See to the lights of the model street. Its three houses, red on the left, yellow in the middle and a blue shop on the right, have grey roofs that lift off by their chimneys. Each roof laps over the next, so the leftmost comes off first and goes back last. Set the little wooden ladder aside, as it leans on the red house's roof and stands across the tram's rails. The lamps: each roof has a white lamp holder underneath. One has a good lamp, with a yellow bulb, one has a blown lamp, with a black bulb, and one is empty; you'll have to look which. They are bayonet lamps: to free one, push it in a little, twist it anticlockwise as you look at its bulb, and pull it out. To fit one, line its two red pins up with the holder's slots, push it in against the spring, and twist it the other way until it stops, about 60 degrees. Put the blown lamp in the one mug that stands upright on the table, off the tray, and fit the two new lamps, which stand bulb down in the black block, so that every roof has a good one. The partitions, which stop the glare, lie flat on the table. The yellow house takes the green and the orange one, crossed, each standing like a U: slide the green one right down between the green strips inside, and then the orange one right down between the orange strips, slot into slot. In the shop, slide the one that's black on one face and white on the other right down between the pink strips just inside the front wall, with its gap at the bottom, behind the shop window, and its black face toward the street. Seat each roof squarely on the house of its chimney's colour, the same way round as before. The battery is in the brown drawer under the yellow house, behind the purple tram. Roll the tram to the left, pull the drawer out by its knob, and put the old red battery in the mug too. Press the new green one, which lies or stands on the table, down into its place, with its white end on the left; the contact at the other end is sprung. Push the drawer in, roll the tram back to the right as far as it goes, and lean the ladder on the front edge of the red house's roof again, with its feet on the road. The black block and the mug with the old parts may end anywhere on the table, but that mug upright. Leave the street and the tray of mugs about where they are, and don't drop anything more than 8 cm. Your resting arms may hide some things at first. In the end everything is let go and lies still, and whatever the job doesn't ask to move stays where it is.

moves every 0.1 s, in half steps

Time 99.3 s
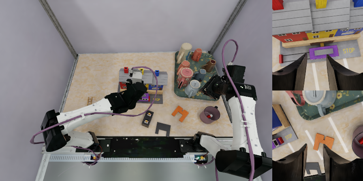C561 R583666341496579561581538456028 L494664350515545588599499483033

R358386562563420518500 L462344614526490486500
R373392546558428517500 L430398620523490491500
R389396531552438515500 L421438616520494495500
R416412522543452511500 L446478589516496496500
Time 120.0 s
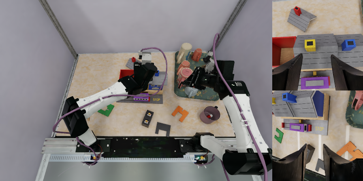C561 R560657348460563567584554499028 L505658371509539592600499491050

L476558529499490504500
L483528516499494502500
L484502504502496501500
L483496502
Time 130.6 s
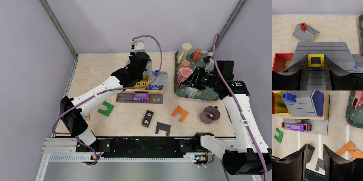C561 R560657348460563566584554499028 L500644379508530595599492495024

L507478506506500493490
L505484503505500495490
L503488503
L501488502
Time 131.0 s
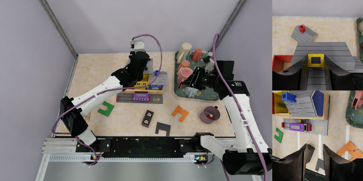C561 R560657348460563566584554499028 L500643380508529595599490495024

L501490502
L502492501
L500492500
L500494500
L500494500
L500494500
L500494500
L500494500
L500494500
L500494500
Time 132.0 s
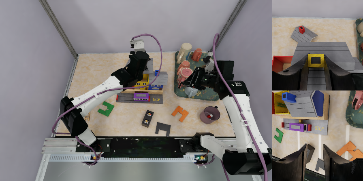C561 R560657348460563566584554499028 L500643380508528596599490494024

L500496500
L500496500
L474518487493498513490
L449542474485496525490
L399530457485492533490
L356514442486488538490
L313488431492484537490
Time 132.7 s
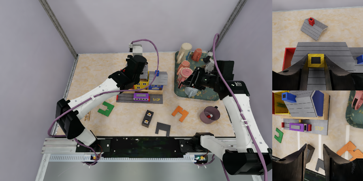C561 R560657348460563566584554499028 L490648376503534594600503496024

L289466431499478535490
L293482438506476533490
L307512446506476534490
L331568467500476541490
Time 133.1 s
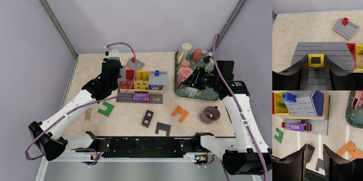C561 R560657348460563566584554499028 L463642367489529595599512508024

L351598484495476542490
L374632517488476546490
L387652539484476547490
L402650566482478545490
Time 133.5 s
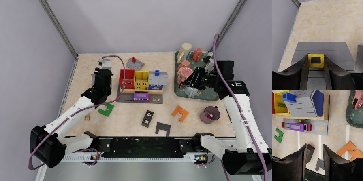C561 R560657348460563566584554499028 L438664368467531589590538521024

L411646582481478541490
L433616590490482530490
L452586591499486520490
L469580550501492511490
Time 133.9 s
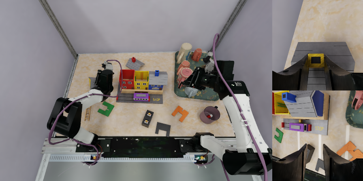C561 R560657348460563566584554499028 L429685380454534582581554523024

L478584513498494506490
L486566492
L486564482497498503490
L485558480493498504490
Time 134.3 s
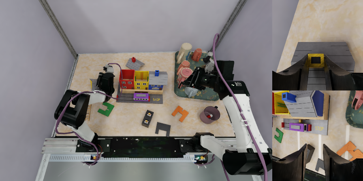C561 R560657348460563566584554499028 L427695383452532582580555525024

L485558478486498505490
L497534489490504499490
L507510504495508495490
L506512502495508497490
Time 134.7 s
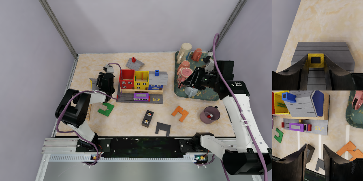C561 R560657348460563566584554499028 L427695383452530583580554527024

L506512500495508497490
L504512499495506497490
L502512499495506497490
L502512499495506497490
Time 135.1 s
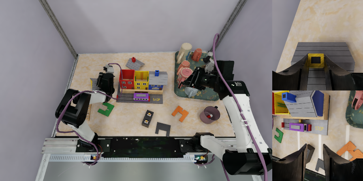C561 R560657348460563566584554499028 L427695384453530583580554526024

L502512499495506497490
L502512499495506497490
L501512498495504497490
L501512496495504497490
L501512496494504498490
L501512496494504498490
L501512496494504498490
L501512496495504497490
L501512496495504497527
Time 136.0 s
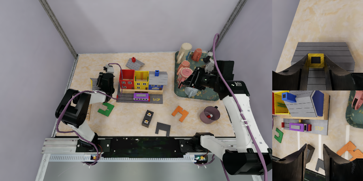C561 R560657348460563566584554499028 L428695384453530583580554526024

L501512498495504497527
L501512498495504497525
L501512496494504498500
L501514496492504498500
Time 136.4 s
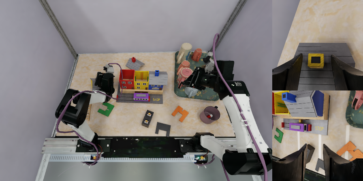C561 R560657348460563566584554499028 L428695384453530583580553526050

L501514496492504498500
L501514496492504498500
L501514496492504498500
L501514496492504498500
L499490496499504496500
L499466496505504495500
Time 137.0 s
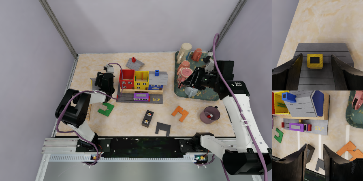C561 R560657348460563566584554499028 L428694384455530584581553525050

L496434493515502491500
L494406490523502490500
L496390484526500486500
L497388479525500484500
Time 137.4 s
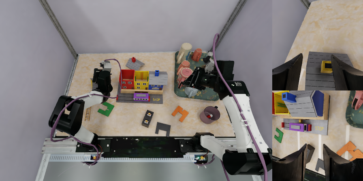C561 R560657348460563566584554499028 L428681384456521587583546531050

L548428500509502480500
L595464523494504476500
L637480544483510477500
L653494546473514483500
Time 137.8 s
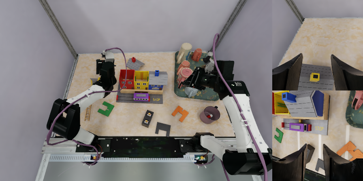C561 R560657348460563566584554499028 L439663389461515591589531534050

L642494533470512488500
L634482524471510491500
L634472508473510491500
L637468496473510491500
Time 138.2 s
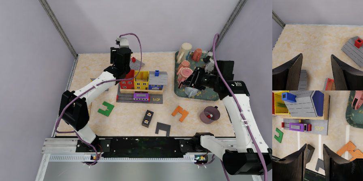C561 R560657348460563566584554499028 L467649398472521594595522523050

L640472478473510491500
L639476466473510491500
L639490441473510491500
L639498424476512490500
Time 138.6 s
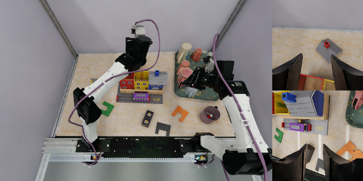C561 R560657348460563566584554499028 L493635396484526595598511514050

L640522406479512486500
L642540398484514483500
L625568394487512478500
L610584394492512473500
